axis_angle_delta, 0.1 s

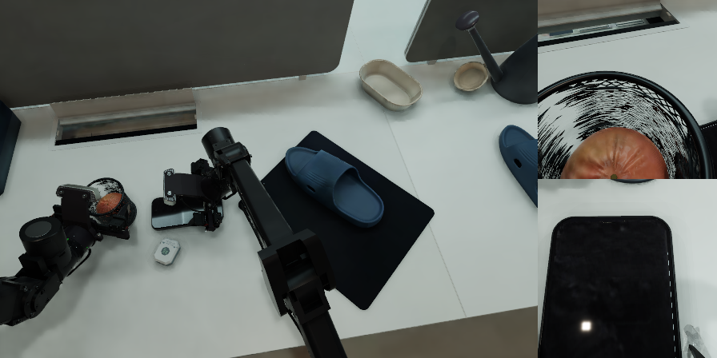R 486 -14 18, -4 65 -76, 100 5 -1, 81. L 491 155 63, 86 -25 -44, -28 -96 0, 81. Camera 134 -162 759, 48 -5 -87, -10 -99 0

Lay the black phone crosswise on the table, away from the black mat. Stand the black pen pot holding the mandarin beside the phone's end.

right position: -0.1 0.0 0.0; rotation: 0.34 0.88 -0.34 0.7; gripper: 4.1
left position: 0.0 0.0 0.0; gripper: 4.0
